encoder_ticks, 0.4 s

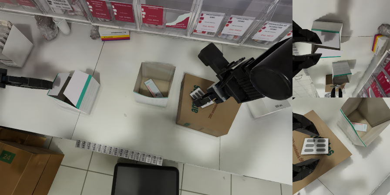R joints 27 -156 -19 -114 -129 33 6, 429 -189 114, 16 14 -98, 68 -73 1, 67. L joints -68 84 -47 -84 119 89 -5, 394 368 182, 23 -63 -74, -14 -77 62, 28. Camera 193 -1 704, 34 4 -94, 9 -100 -1
2354,276,1837,746,581,2427,2120,67,1269,3007,1512,1095,3406,3063,1987,28

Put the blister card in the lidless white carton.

2372,286,1830,744,589,2424,2111,38,1269,3007,1512,1095,3406,3063,1987,28
